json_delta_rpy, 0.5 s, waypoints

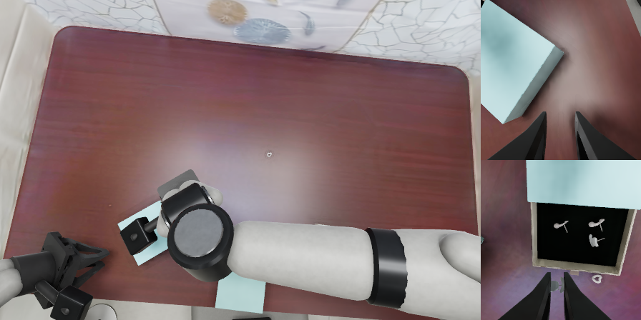R 342 130 72, -14 2 -99, 87 49 -12, 10. L 266 313 54, 0 -53 -85, -86 44 -27, 23. Camera 347 67 590, 17 -5 -98, -6 -100 4

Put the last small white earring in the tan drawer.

{"right": {"position": {"x": -12.7, "y": 9.7, "z": -24.2}, "rotation": {"roll": -0.4, "pitch": 1.0, "yaw": -0.5}, "grip": 0.00}, "left": {"position": {"x": 2.7, "y": -0.6, "z": 1.8}, "rotation": {"roll": -0.4, "pitch": -0.3, "yaw": -0.1}, "grip": 0.27}}
